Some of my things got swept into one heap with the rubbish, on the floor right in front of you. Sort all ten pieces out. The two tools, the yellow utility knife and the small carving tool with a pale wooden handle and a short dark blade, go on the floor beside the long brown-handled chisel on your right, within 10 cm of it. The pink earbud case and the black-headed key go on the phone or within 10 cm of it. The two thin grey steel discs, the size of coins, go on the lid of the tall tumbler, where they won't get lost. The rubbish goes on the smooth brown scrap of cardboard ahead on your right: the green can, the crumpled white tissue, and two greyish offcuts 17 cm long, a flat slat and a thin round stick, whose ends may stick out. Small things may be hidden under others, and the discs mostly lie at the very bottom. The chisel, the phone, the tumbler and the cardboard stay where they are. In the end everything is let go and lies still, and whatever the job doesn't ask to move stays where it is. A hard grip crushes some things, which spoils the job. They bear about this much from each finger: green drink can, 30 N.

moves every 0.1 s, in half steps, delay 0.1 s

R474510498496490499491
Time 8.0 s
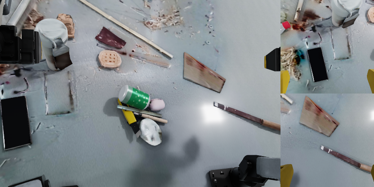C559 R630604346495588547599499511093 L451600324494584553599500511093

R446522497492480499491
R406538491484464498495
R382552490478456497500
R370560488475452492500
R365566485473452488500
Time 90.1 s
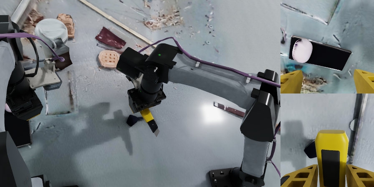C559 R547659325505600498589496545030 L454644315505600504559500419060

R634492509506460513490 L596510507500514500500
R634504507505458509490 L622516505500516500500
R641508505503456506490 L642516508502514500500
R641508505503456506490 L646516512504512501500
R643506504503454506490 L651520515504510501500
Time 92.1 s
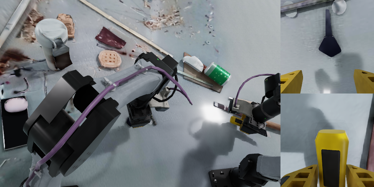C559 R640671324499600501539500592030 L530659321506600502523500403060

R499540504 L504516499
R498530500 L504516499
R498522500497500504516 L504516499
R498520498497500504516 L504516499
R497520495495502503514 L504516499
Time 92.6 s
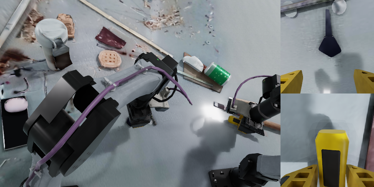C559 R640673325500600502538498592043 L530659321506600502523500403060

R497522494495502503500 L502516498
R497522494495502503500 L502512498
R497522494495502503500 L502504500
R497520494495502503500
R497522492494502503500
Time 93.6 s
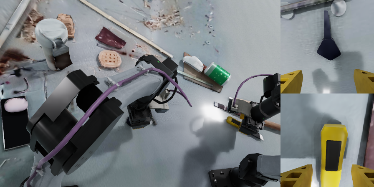C559 R641667327500600503538497592044 L531661320505600501523500403060

R420390535492502503500
R396418538485504506500
R398440538481512505500
R424464526481516503500
R439474518484518502500
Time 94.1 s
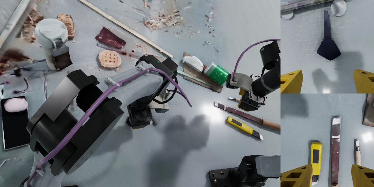C559 R623647341499600506533494594044 L531661320505600501523500403060

R467488502486516502500
R485496494488514500500
R493504489490510501500
R495504491490508501500
R495504495492506501500
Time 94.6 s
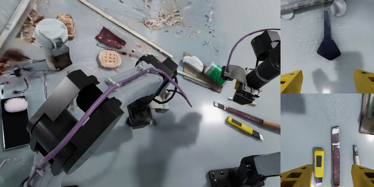C559 R620645342499600503537497593044 L531661320505600501523500403060

R495504495492504501500
R494504497494504501500
R494504497494504501500
R494504497494504501500
R494504499494504501500
R494504499494504501500
R494504499494504501500
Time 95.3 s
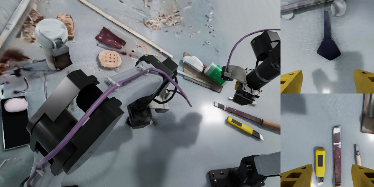C559 R620646341499600502538498593044 L531661320505600501523500403060

R494502499
R494502499
R494502499
R494504499
R494504499
R494504499
R494504499
R494504499
R494502499
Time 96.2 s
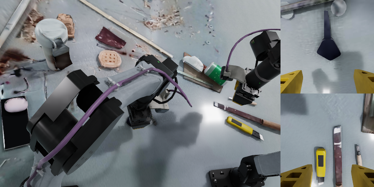C559 R620646341499600501539499592044 L531661320505600501523500403060

R496500499
R496498497
hold
hold
hold
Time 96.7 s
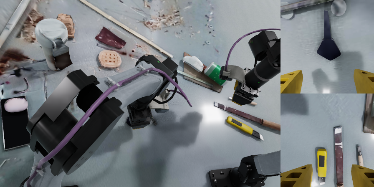C559 R620646341500600500539500592044 L531661320506600501523500403060

hold
L500510498500504500500
L502522498500510500500
L501542496500514500500
L497560492500518502500
L491568489497516504500
L493564491498512502500
L495552495500508500500
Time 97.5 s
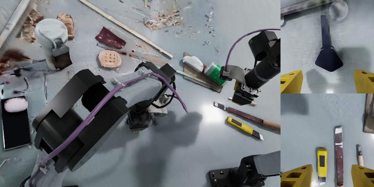C559 R620646341499600500539500592044 L532670320506600502518501402060

L495542495500506500500
L495538495498506502500
L493538493498506502500
L489532488497506504500
L488522488497506504500
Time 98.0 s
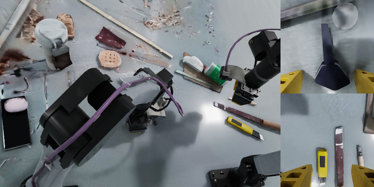C559 R619646341499600500539501592044 L532674321507600503517501402060

L486522486495506503460
L486522484495506503460
L484520486495506503460
L484520486495506503460
L482520485495504505460
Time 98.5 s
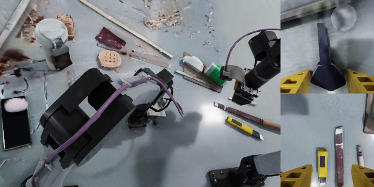C559 R619646341499600500539501592044 L533674321507600503517501401040

L482500485495504505490
L482478485495504505490
L486442488497504504490
L486406488497504504490
L489390490
L488388488
L480422481
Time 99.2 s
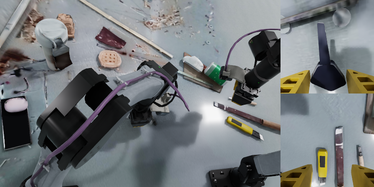C559 R619646341499600500539501592044 L533665322507600503517502401040

L477454479495504505490
L479474479493504505490
L484476484496504501490
L488476488
L489476490
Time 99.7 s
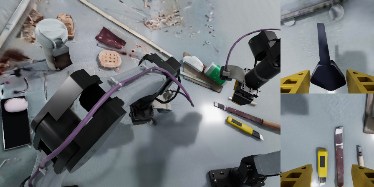C559 R619646341499600500539501592044 L532660321505600501517501401040

L489476490
L489476490
L489476490
L489476490
L491478493
L495480495
L497490495
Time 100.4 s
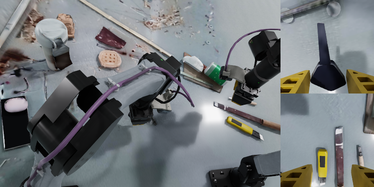C559 R619646341499600500539501592044 L531658320505600502515501401040

L499498496
hold
hold
L473500492
L445498486500498500490
L400502478500496500490
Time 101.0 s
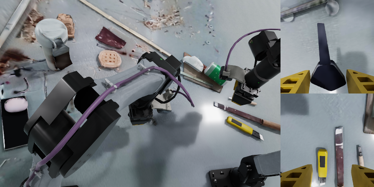C559 R619646341499600500539501592044 L530657319505600501514501401040

L372506476500492500490
R475502503500508500486 L356510476500494500490
R449506503500514500486 L354512478502496498490
R408510507500528500492 L354514478502498498490
R383516512500540500500 L354514476502500498490
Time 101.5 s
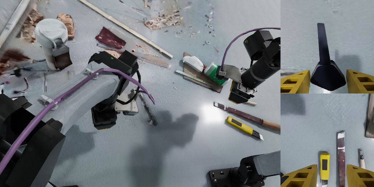C559 R612646340499600500541500591031 L498655313505600501524500403040

R363522515500554500500 L354514476500502498490
R354524518502562500500 L353516471500504500490
R349524524504568501500 L353518467498506500490
R347524529506570501500 L354518462496508499490
R345524529506572503500 L354518460494510499490
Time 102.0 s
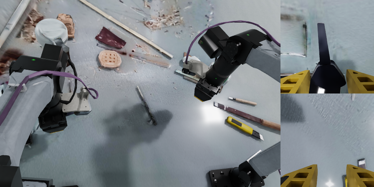C559 R582649340501600498562501579031 L466655309505600505533503406040

R343526527506572503500 L356518458494512499490
R347526523504570503500 L378530461492514499490
R352526520502568500500 L399542470494516497490
R387542513500558498500 L439566488494518497490
R423558505497548495500 L468584500498516498490
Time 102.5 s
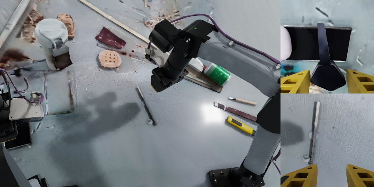C559 R548653344497600503584501554031 L440658301505600503535501406040

R468568500495534493500 L492582503498512498490
R487570506497524495500 L498570502498506498490
R495550509500516498500 L497554508
R497540510502510500500 L497550504
R497532510502506498500 L500542500
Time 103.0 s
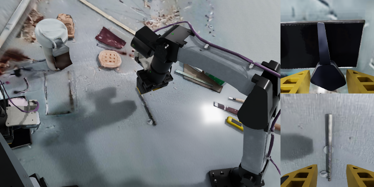C559 R545660343500600501591500542031 L439666302505600503530502405040

R499530508 L503536496
R499528508 L505528495496500497516
R499528508 L505528493496500497516
R499528506 L507528491495500495515
R499528508 L507526491495500495500
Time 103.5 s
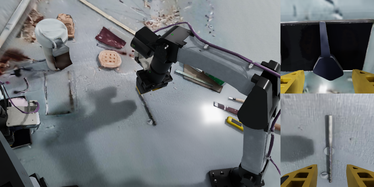C559 R545660343500600501591500541031 L438668303504600505530503405055

R499528508 L507526491495500495500
R499528508 L507526491495500495500
R499528508 L507526491495500495500
R499528506 L507526491495500495500
R501526506 L507510491495500495500
R503520505 L507490491495500495500
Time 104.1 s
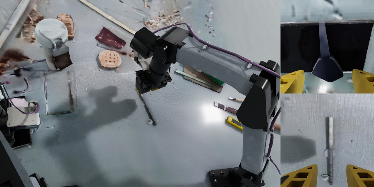C559 R544662343500600501591500541031 L439669302505600504530502404055

R501514504 L506450497
R502512502 L508418499496496497500
R504512503 L529392524500482500500
R504512501 L558384536498466498500
R504512501 L579402541495452495500
